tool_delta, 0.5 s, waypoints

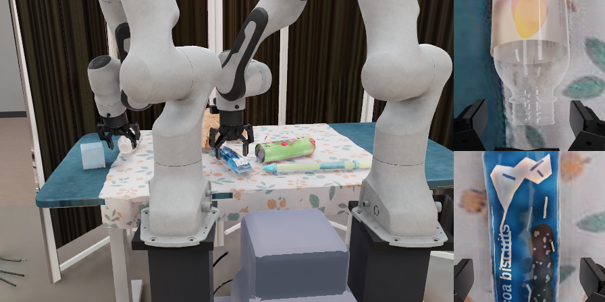R 12 423 1278, 0 100 -1, 93 0 36, 85. L -361 414 1372, 3 91 42, 100 -1 -4, 68. Camera 458, 0 30 95, 100 1 0

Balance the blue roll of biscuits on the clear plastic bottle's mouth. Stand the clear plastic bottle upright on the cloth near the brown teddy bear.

R506499508499501499501 L498499506501499502501
